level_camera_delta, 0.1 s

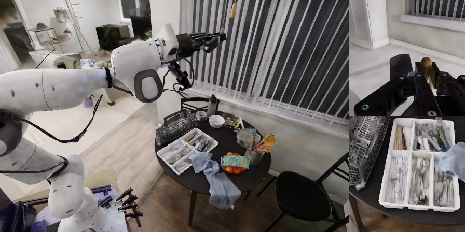R 147 145 605, 92 -13 36, -37 0 93, 16. Camera 1229, 0 61 79, 100 0 0

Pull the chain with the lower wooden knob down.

R499520501499500500484
